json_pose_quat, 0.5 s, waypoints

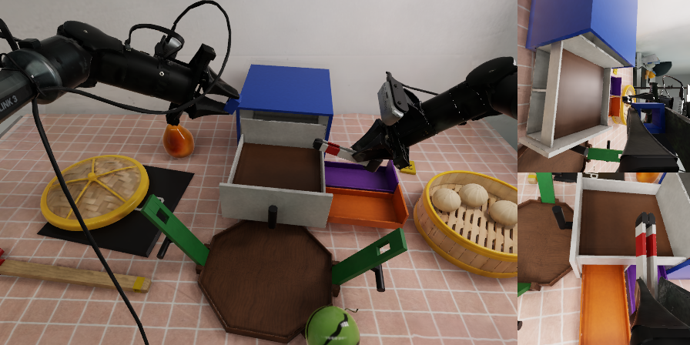R 471 -165 151, 20 68 -71, 98 -17 11, 16. L 490 81 247, 35 -80 -50, -1 -53 85, 28. Camera 15 33 510, 74 -1 -67, -1 -100 1
{"right": {"position": [0.471, -0.165, 0.151], "rotation": [0.204, -0.692, -0.612, -0.324], "gripper": 0.016}, "left": {"position": [0.490, 0.081, 0.247], "rotation": [0.478, 0.861, 0.081, 0.155], "gripper": 0.028}}

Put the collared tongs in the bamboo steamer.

{"right": {"position": [0.447, -0.137, 0.171], "rotation": [0.264, -0.676, -0.564, -0.393], "gripper": 0.008}, "left": {"position": [0.470, 0.027, 0.242], "rotation": [0.484, 0.863, 0.038, 0.139], "gripper": 0.022}}
